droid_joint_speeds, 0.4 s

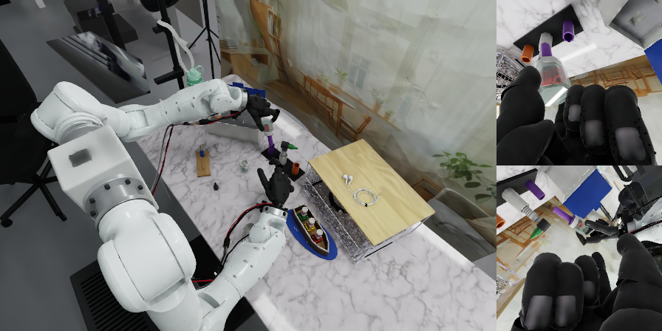R joints -95 -75 74 -86 -30 -36 -8, 429 -30 217, 0 98 22, -98 4 -17, 29, tips 0 -123 193, 17 -152 190, 11 -119 114, 15 -111 103, 21 -115 96. L joints 60 -61 -61 -93 58 5 -43, 571 137 209, 5 -36 -93, 99 11 0, 41, tips -35 128 204, -27 172 203, -11 118 119, -7 114 105, 2 117 92. Camera 42 -428 964, 37 47 -80, 79 -61 0

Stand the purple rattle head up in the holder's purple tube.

[0.00, 0.00, 0.00, 0.00, 0.00, 0.00, 0.00, 0.65, 0.000, 0.000, 0.000, 0.000, 0.000, 0.000, 0.000, 0.000, 0.000, 0.000, 0.000, 0.000, 0.000, 0.000, 0.000, -0.38, -0.18, 0.33, 0.39, 0.39, 0.07, -0.25, 1.00, 0.000, 0.000, 0.000, 0.000, 0.000, 0.000, 0.000, 0.000, 0.000, 0.000, 0.000, 0.000, 0.000, 0.000, 0.000]
